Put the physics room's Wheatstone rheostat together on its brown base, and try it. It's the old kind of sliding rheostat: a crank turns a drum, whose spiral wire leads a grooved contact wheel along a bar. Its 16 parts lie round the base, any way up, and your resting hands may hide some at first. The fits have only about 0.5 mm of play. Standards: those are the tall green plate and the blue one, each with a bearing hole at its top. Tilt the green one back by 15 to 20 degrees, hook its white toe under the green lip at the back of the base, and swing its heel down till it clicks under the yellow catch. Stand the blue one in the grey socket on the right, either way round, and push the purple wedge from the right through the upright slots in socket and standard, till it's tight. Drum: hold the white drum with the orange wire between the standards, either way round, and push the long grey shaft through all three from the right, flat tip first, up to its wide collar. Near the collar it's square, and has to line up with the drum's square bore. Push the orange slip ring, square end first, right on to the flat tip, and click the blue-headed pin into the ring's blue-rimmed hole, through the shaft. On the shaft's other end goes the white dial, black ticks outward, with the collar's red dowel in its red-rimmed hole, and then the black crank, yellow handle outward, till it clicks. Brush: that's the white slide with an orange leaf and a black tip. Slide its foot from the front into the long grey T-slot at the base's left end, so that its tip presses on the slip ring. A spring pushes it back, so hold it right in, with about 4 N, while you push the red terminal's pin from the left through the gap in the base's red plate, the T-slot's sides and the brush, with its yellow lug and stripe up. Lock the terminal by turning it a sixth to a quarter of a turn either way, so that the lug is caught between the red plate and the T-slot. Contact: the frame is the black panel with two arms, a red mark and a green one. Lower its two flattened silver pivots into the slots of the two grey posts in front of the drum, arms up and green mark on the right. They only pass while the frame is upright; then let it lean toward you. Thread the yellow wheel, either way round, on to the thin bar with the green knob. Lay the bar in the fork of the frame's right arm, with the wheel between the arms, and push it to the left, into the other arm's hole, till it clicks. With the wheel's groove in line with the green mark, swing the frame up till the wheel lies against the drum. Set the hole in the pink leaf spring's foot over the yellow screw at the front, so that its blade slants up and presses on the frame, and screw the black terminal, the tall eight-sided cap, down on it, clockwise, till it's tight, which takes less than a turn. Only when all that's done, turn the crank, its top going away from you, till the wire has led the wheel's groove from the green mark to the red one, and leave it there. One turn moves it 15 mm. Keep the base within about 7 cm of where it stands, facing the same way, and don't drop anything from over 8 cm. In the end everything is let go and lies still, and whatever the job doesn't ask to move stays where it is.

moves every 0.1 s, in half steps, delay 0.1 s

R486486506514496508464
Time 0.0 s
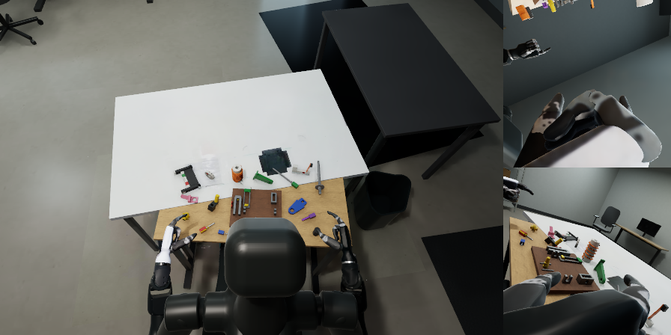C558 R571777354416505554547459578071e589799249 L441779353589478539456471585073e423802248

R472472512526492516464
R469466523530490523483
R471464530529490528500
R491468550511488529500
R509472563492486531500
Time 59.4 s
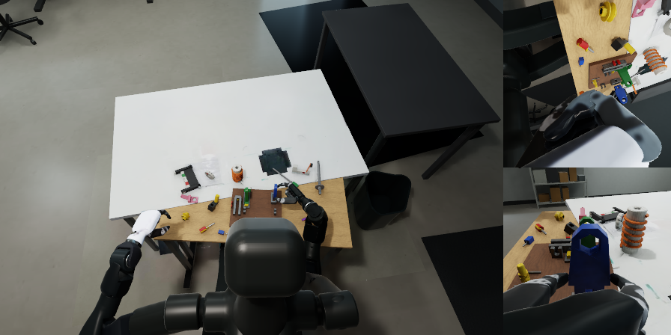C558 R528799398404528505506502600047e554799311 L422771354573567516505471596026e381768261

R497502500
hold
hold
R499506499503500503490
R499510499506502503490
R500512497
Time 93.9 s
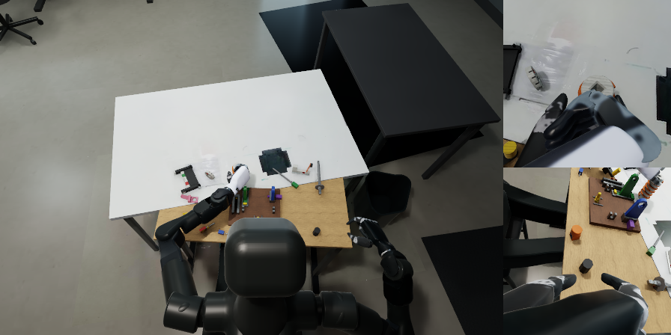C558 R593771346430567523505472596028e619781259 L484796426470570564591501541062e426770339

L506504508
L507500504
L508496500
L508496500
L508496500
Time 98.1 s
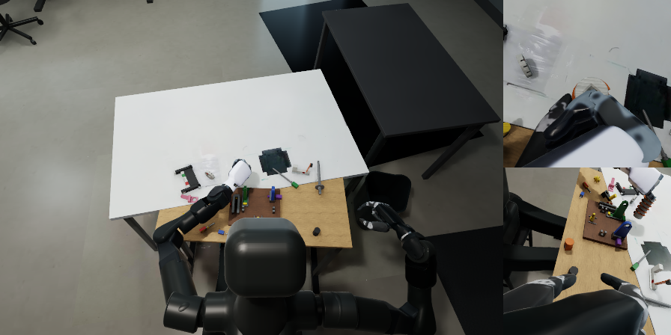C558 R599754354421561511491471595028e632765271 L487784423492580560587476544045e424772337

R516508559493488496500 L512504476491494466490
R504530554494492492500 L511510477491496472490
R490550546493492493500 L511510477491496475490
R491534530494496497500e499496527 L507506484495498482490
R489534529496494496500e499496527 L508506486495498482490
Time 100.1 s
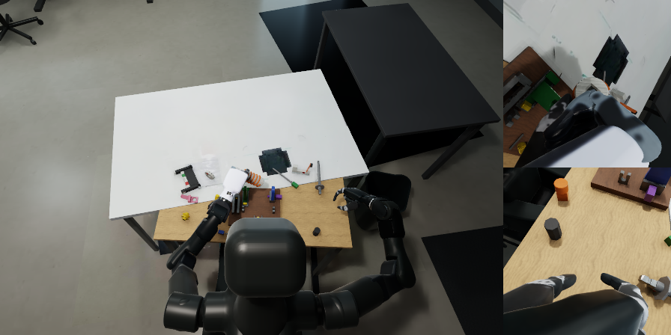C558 R591797385440577481465496594028e623767305 L493782410545576547546435561045e436794320

R428512550524488492500 L514502477492496470490e550538459
R428504544525488494500 L515506476492498470490
R423504540527488492500e472512526 L518508473492498470490
R422504539528486491500e475510526 L515504476492496468490
R436504530522486491500 L512504478492496473490e553526462
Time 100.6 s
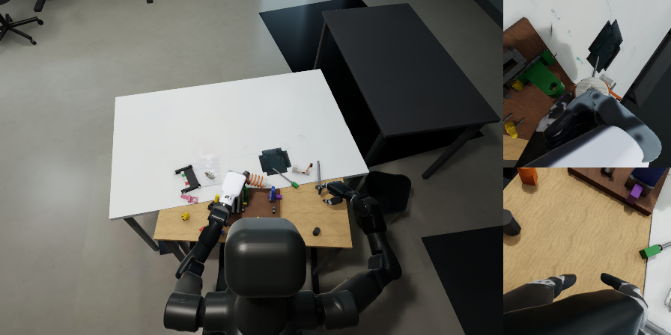C558 R578801395447584492458482589028e617771310 L495781406559567545530430565045e443800314

R436504530524486490500 L514504477492496470490e564528456
R429506531529484487500 L518504473491494463490
R440502520520488494500 L518508476492498473490
R440502517518486492500e488494522 L516520480492498479490
R440508523526484484500e489488526 L510530484494496478490e543516458
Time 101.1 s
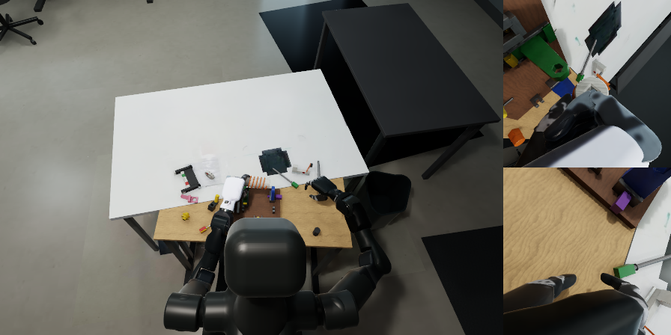C558 R564804401455589504447470580028e610775315 L498781401572555543512430570045e453805306

R443508523532480478500 L505524489495496485490e539512465
R445504523531480479500 L508520488496500493490
R457506517528480482500 L507510493
R469508512528478482500e502478521 L503504497
R504506507528476485500e522462515 L503502497
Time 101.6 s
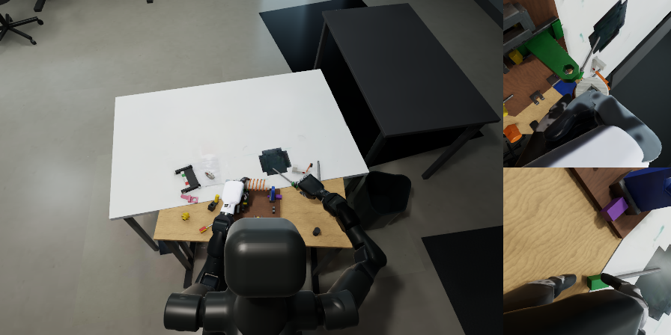C558 R553806406469593522431462561028e608773319 L498784400575550543505431572045e458806301

R541502506529478481500 L504502498
R575498508531480482500 L504502498
R582498504528478485500
R588502501524480484500e534444508
R593496503525484480500
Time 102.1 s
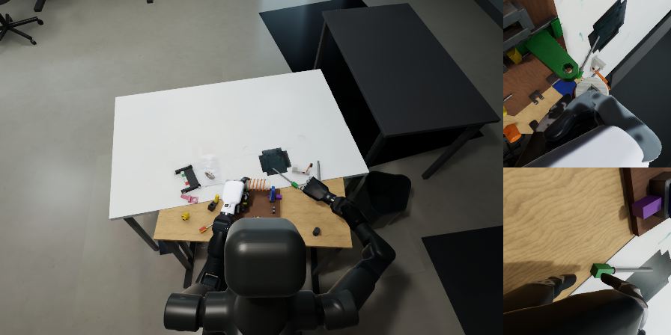C558 R563808406473588539416458535028e613766320 L498784400575550543504430572045e458806301

R571490507519490485500
R567490503517490488500
R572492500518488487500e512464511 Le510500498
R575494500518488487500e507464515 Le511500497
R578488505515490478500
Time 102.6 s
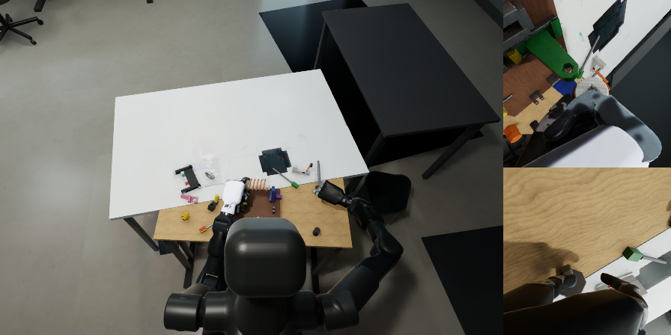C558 R579808404476583550408463516028e618758321 L498784400575550544505430571045e459806301

R565482507512492476500
R547482506508494480500
R511486505498496479500
R486492506490498476500
R470488505490498479500e506444520
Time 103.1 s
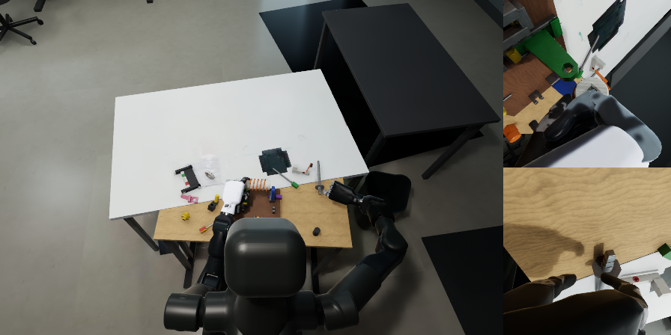C558 R590807404489585552402481511028e620752323 L498784400575549544504430571045e459806301

R476486505494498489500e499452521
R483488506497496489500
R489486512497500489500
R483492509496500490500
R478494506494498492500e489466523
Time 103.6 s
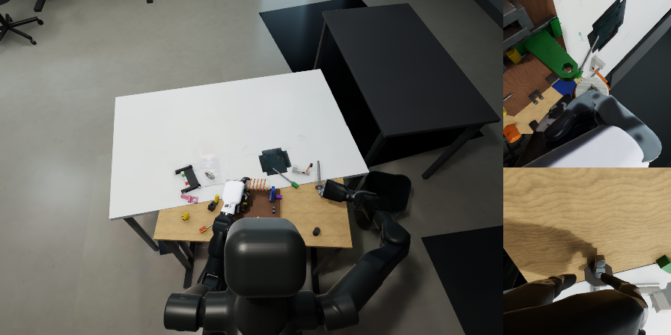C558 R586807405498589546401492511028e620744326 L498784400575549544504430571045e460806301

R479496505493498490500e485460527
R485492507497498489500
R486482512
R492486509
R496496504
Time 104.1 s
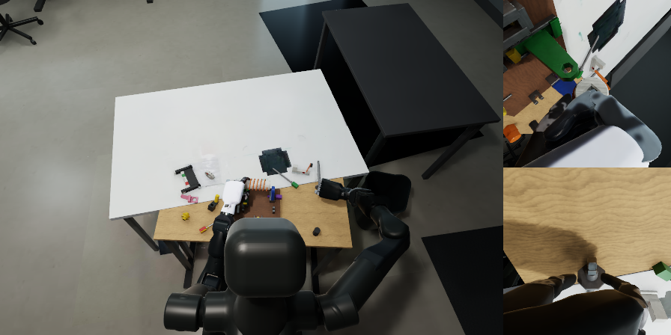C558 R583807405503591542401499511028e618739329 L498784400575549544504430571045e460806301

R499498504
R499496504
R497496503
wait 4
R494514506497500497500
R492524509496500493500
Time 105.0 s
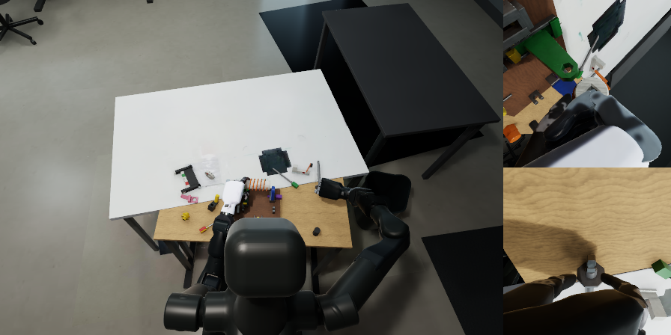C558 R583807405504590543401499511028e618738330 L498784400575549544504430571045e460806301

R488526510494498492500
R489522506496498496500e472496526
R495518509e475494523
R497514509
R496508510
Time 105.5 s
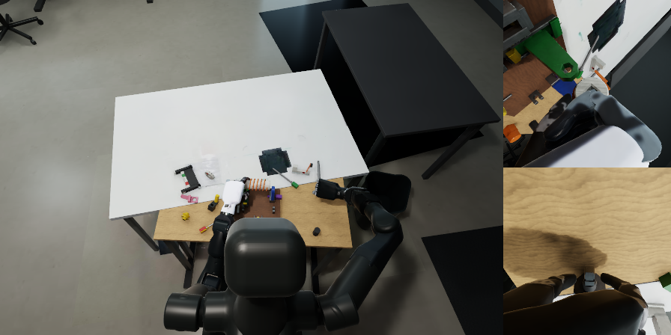C558 R582813407508592539401503512028e613739334 L498784400575549544504430571045e460806301

R496512507
R500516506
R500516503e481500515
R500514497e485496513
R499506499
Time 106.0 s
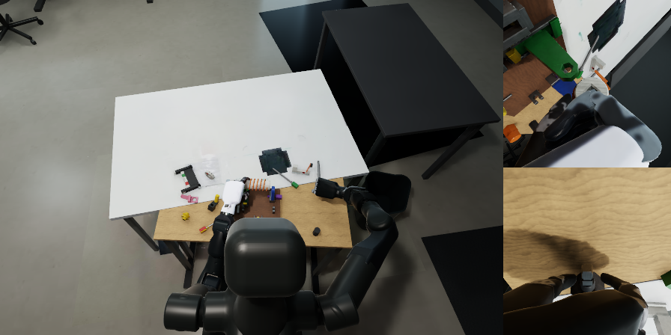C558 R582815408508592539401503512028e610741336 L498784400575549544504430571045e460806301

R496494504
R497494506
hold
hold
hold
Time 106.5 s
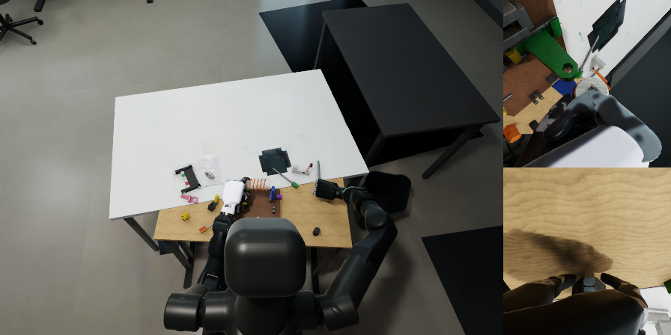C558 R582816408508592539401504511028e609740337 L498784400575549544504430571045e460806301

R499500499500500500475
R500500497500500500475
R501500499500500500493
R500500500500500500494
R501500501499500499494
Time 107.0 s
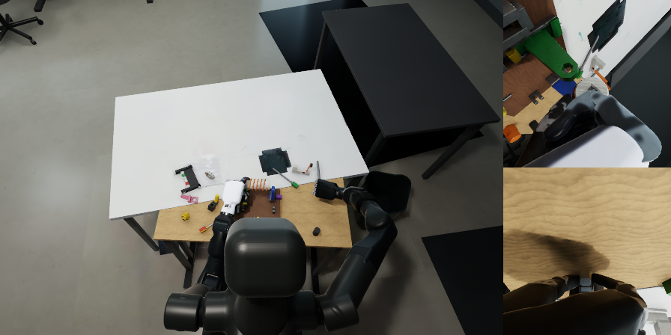C558 R582816408508592539401504511011e609740337 L498784400575549544504430571045e460806301

R500500500500500500494
R501488501
R501476499
R500466500
R504460504
R503460503e502458504
R501462501e500456506
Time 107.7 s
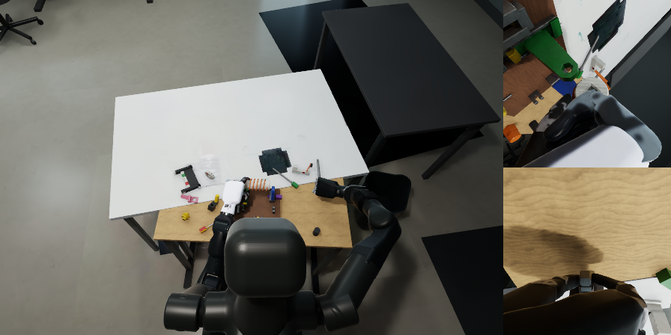C558 R581811408507592539401503511011e611736337 L498784400575549544504430571045e460806301

R502472504
R499480507
R500490506
R500496503
hold
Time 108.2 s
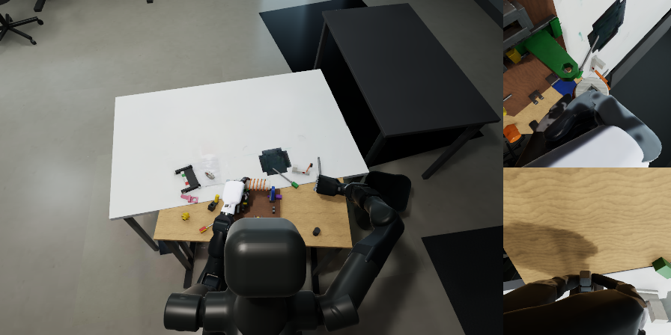C558 R581807408507592540401503511011e611731337 L498784400575549544504430571045e460806301

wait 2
R490464510500506508494
R479430519500514517494
R477410527499520524494
R475408529499522530494
R484428523498522531494
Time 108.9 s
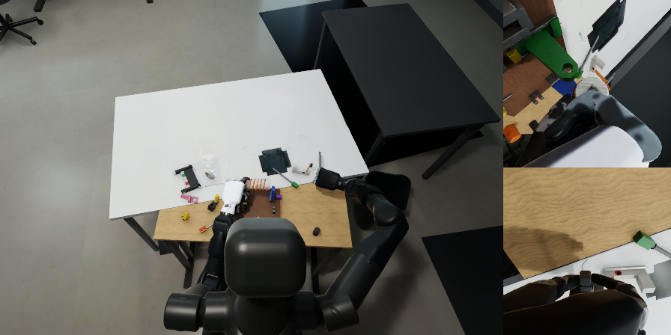C558 R578795412499592538403490522011e612726336 L498784400575549544504430571045e460806301

R489446517495520531494
R496458516494520530494e503486497
R496460516494522530494e503486497
R500458517495522528494
R503456517494522530494
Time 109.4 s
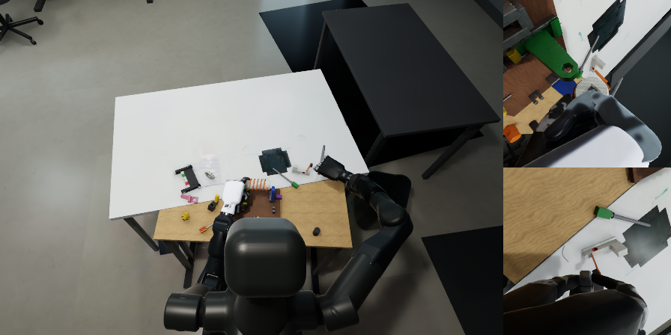C558 R575782417480591536416465541011e614723335 L498784400575549544504430571045e460806301

R509458517492524528494
R513462515492524528494
R516464512492524528494
R520464514491526527494
R524468512489526526494
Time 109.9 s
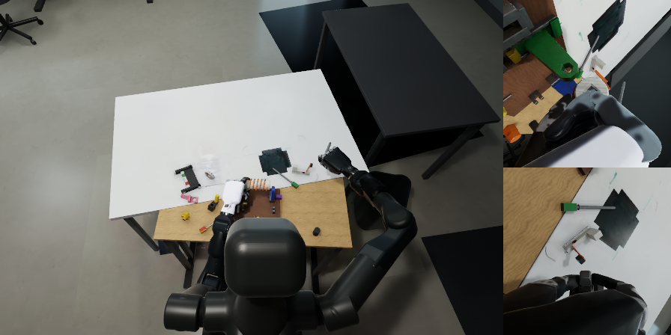C558 R577770422464585537441448562011e617721332 L498784400575549544504430571045e460806301

R526468511491526527494
R529468511491526527494
R531472511488526527494
R533474509489528526494
R533474509491528524494
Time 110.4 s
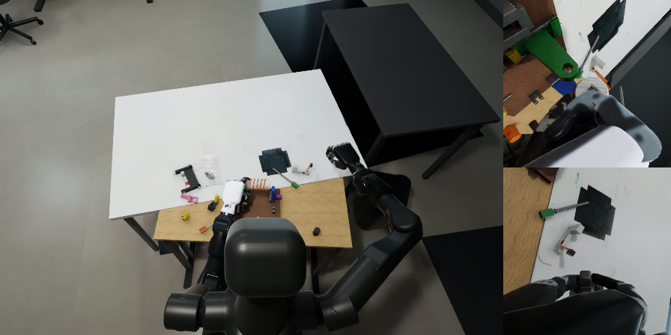C558 R583763425453579540468443576011e619720329 L498784400575549544504430571045e460806301

R530478506492526526494
R531478508494528527494e515508484
R530482506494528527494e514512486
R527490504494528527494
R528494502494528527494
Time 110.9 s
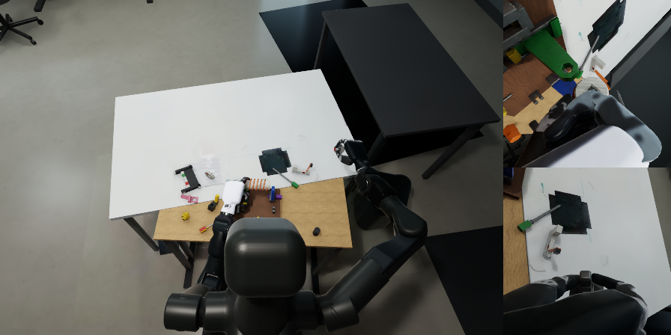C558 R591756428447570548502445583011e622720326 L498784400575549544504430571045e460806301

R526494502495526528494
R526492502496526527494
R526498502495526526494
R514500500496516516494
R513502498498512514494
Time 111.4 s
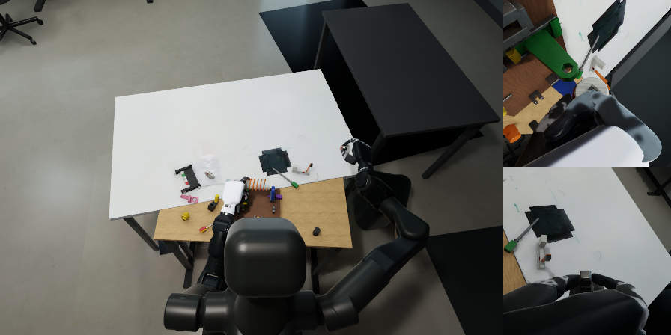C558 R597754429444560558533453582011e623721325 L498784400575549544504430571045e460806301

R514502500498514517494
R518502498496516518494
R510504498497510511494e497486503
R508504497497510511494e497482503
R510498498497512511494
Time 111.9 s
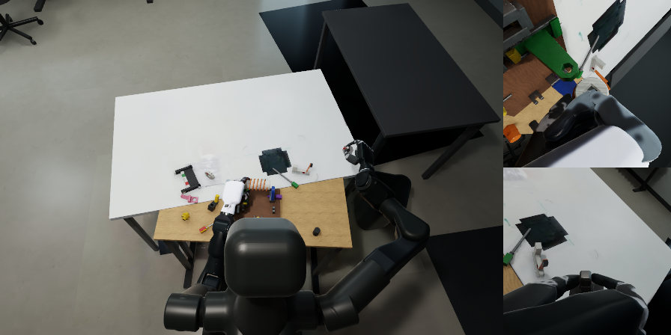C558 R601756429444554562549461578011e623721325 L498784400575549544504430571045e460806301

R510490501499514516494
R506492500499510513494
hold
Re499490501
Re497490503
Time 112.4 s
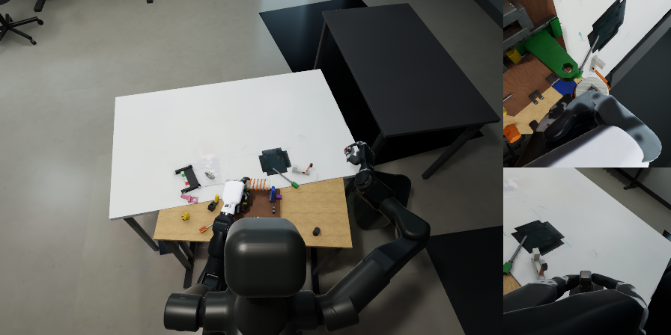C558 R602755428445551566558467574011e623720325 L498784400575549544504430571045e460806301

R499494501
R499494501
hold
hold
hold
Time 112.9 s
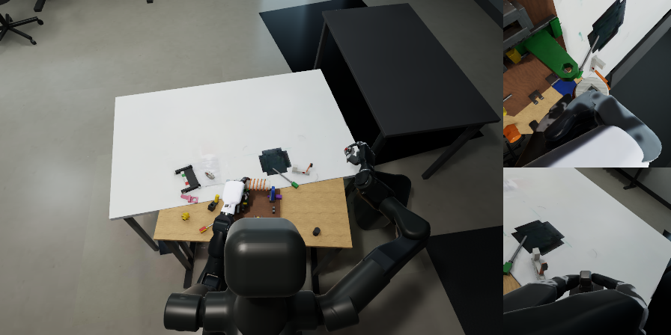C558 R602755428445551566558467574011e623719325 L498784400575549544504430571045e460806301

hold
R508506497497510511494
R518510495494520524494
R520516491491522530494
R517518488491522530494
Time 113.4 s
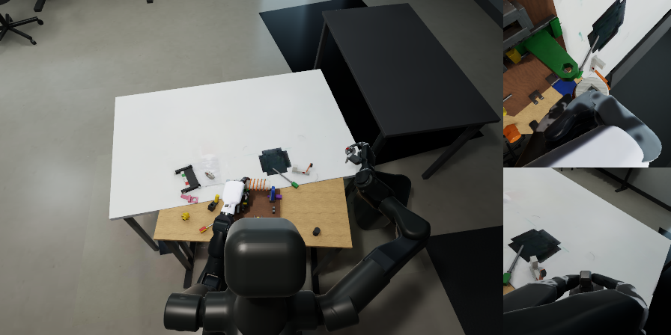C558 R604755428445545570568475569011e623719325 L498784400575549544504430571045e460806301

R514522486488522530494e499490501
R512524484488522530494e497484503
R508514486491520527494
R503506489494520530494
R498510487492518531494
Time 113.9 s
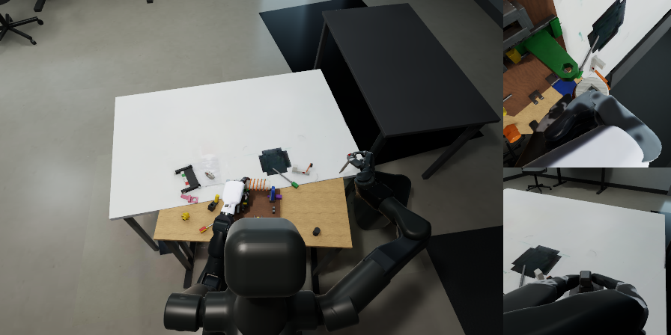C558 R608760424449538577584502555011e623718325 L498784400575549544504430571045e460806301

R497516483491518533494
R497522480490518534494e501492496
R495524479490518534494e501490496
R492524479489516531494
R488522480492514531494
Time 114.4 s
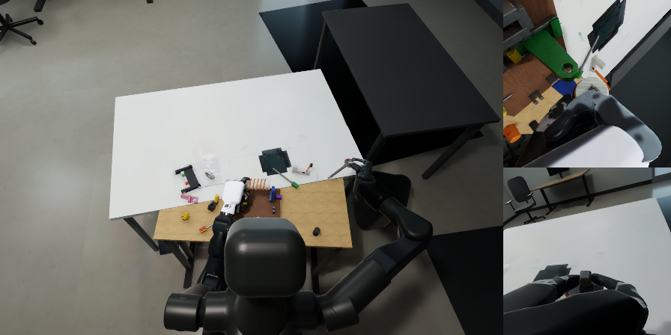C558 R607765420452530583586532538011e624718324 L498784400575549544504430571045e460806301

R484532479492514534494
R485550475491512536494
R484564474490512537494
R482568472490510537494
R475570471491508538494
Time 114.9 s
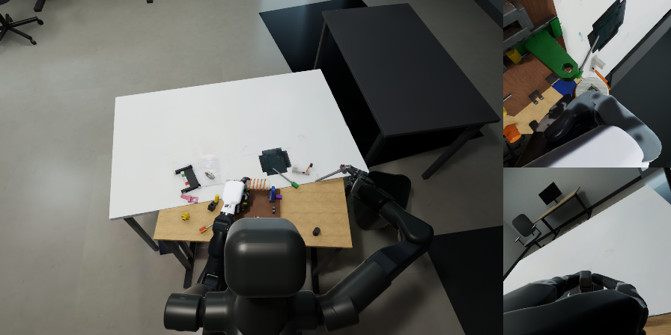C558 R603772416455520587576559526011e625722322 L498784400575549544505430571045e460806301

R472568471490508540494
R471566470490506540494
R467562471491506538494
R464558471491504538494
R462554470490502540494
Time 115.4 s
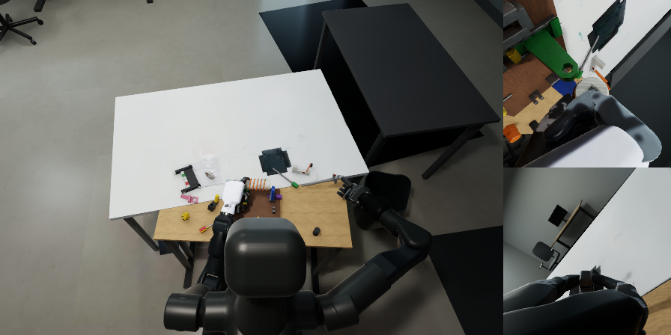C558 R596784410456511589553583517011e627730319 L498784400575549544505430571045e460806301

R461548471491502541494
R461544471492500540494
R458540471492498540494
R458536471490498540494
R475524479494500524494e502542483
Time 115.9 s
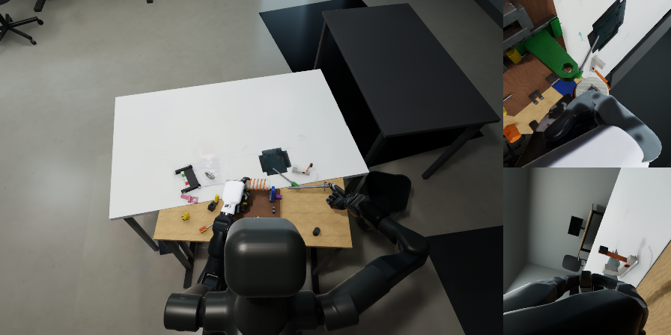C558 R586792404455500589522597511011e628737316 L498784400575549544505430571045e460806301

R478518482492500520494e501540484
R474518481489500520494
R471522478488498522494
R477514484490498516494
R481510491493498510494e497530492
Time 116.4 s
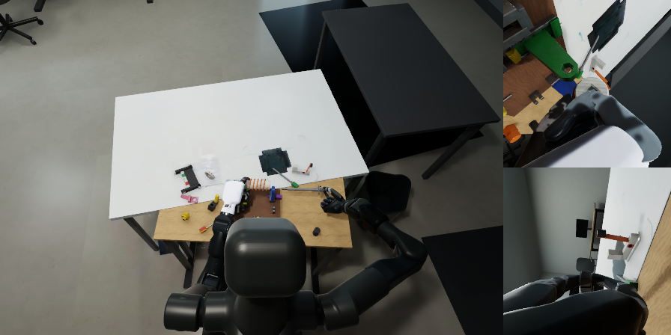C558 R581794401455498590505600504011e628743314 L498784400575549544505430571045e460806301

R483508495496500507494e494534492
R480514492496500507494
R480520489494498506494
R481514493497498506494
R484508496497498506494e494528494
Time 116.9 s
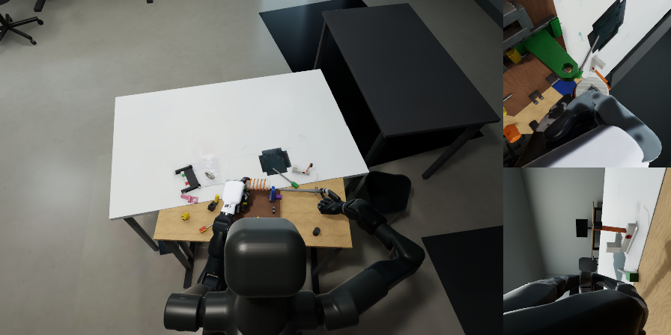C558 R577795400455499589500600501011e628748313 L498784400575549544505430571045e460806301

R490506496e496524493
R493508496
R496510493
R497506494
R497504497
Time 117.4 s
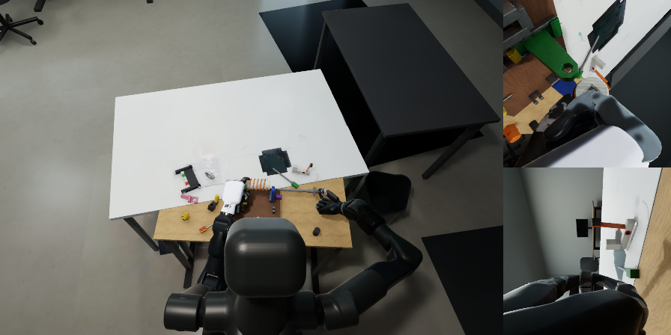C558 R576796400455499590498600500011e627750313 L498784400575549544505430571045e460806301

hold
hold
hold
hold
R497498500503500500494 L504502498496498502490
R496496502 L508506500494496503490
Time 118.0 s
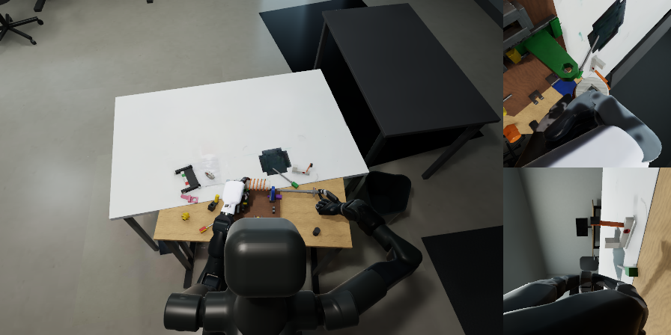C558 R576796400455499589498600500011e627751313 L498784400575550543505430572045e460806301

R496496502503498500494 L511502500496498502490
R497496503 L510506498
R500496503e496520493 L503510500
R499498501e496522493 L499512501
L500512500
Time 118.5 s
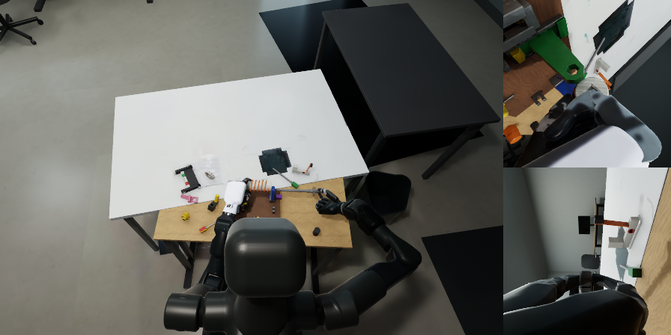C558 R575795400454497589498600503011e626752313 L500787400574552543505433574045e461806301

R498508496 L499516499
L499514499
L499514499
Re496518493 L500514500
Re496520493 L500514500
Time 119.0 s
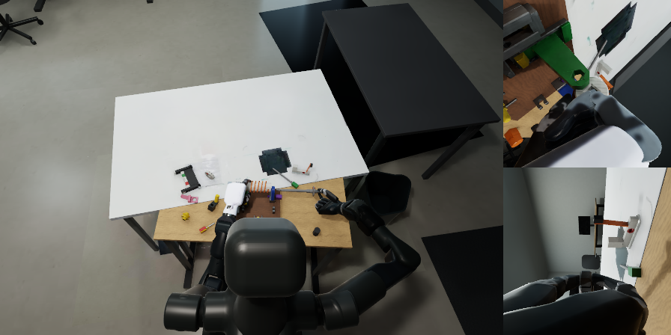C558 R575795400454497589498600502011e626754312 L500789400574552543504433574045e461807299

L500514500
R497504497 L499514499
L499514499
L499514499
L500516500
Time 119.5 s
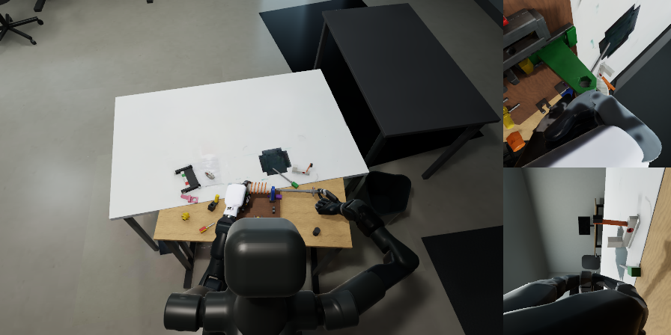C558 R575796400454497589498600502011e626756311 L500792400574552543504433574045e461807298

L500514500
Re496514496 L500514500
Re496516496 L500514500
L500512500
L500508497
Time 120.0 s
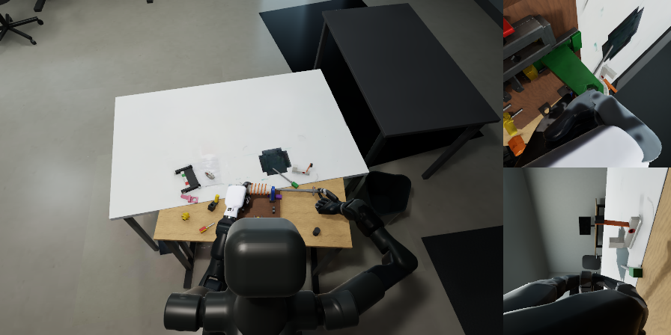C558 R575795400454497589498600503011e625757311 L500795400574552543504433574045e461807298

hold
hold
hold
hold
hold
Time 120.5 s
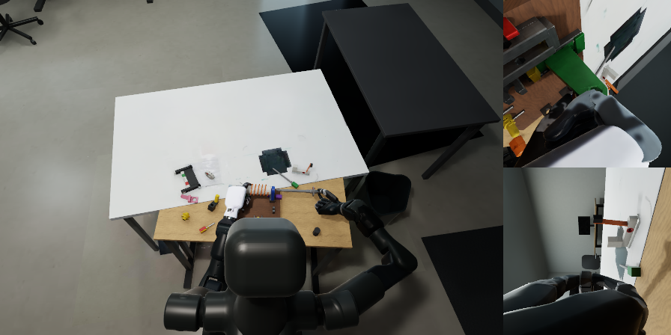C558 R575796400454497589498600502011e625758311 L500796400574552543504433574045e461808297

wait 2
R497500500 L500496500
R494502497 L500494500
R490502499
R487500499
R486500500
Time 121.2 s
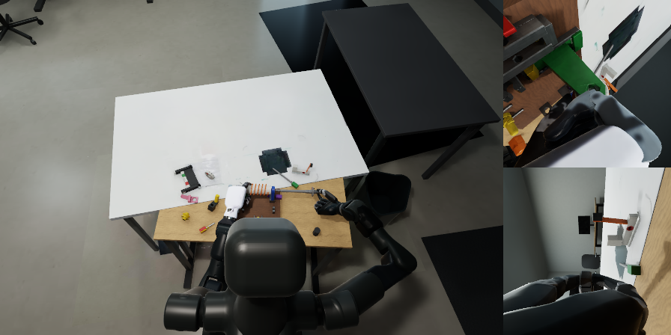C558 R574796400454497589498600502011e624758311 L500795400574551543504432574045e461808297

R484498502
R486498503
R487500502e492516500
R492500500e493514499
R494498500
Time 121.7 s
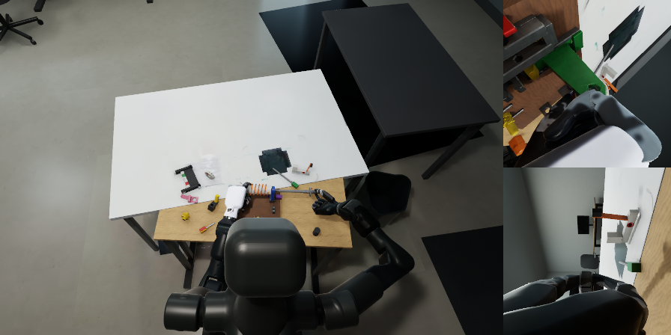C558 R571795400454497589498600503011e623760312 L500795400574551543504432574045e461808297

R497504497
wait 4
R499498501 L500502500501500501490
R497498503501502501494 L501502501504500501490
R492500500
R486500500
